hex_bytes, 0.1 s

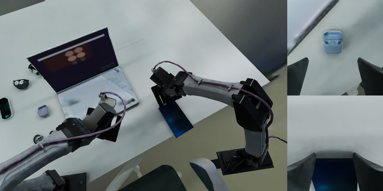R 112 819 335, -12 96 27, 91 -1 42, 66. L -160 742 175, 12 89 44, 96 1 -28, 86. Camera 835, 0 91 41, 100 0 0

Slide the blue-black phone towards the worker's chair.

7967F57E08047FB7E83CF800800800800800800008
